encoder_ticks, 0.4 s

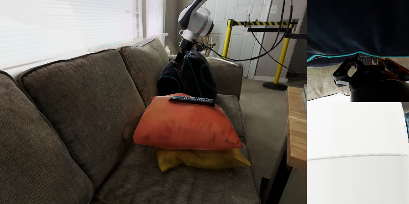R joints -19 52 -2 -85 38 149 -64, 735 -248 298, 37 16 -91, -25 97 7, 57. Camera 202 788 571, 51 -75 -41, -83 -56 0
1829,2644,2021,1085,2484,3747,1314,57

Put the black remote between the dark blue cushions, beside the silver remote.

1838,2612,2010,1076,2473,3726,1333,75
